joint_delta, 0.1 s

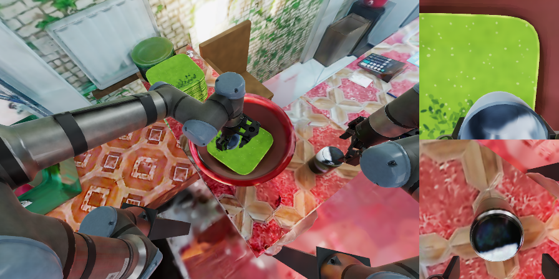R joints -65 -77 -126 -64 94 124, 390 -334 372, 1 9 -100, -99 17 0, 87. L joints -116 -97 -113 -59 90 89, 384 49 332, 0 0 -100, -90 43 0, 76. Camera 72 3 962, 43 18 -88, 20 -97 -10

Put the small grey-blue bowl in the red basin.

R500500500500500500501 L543476475549500485460
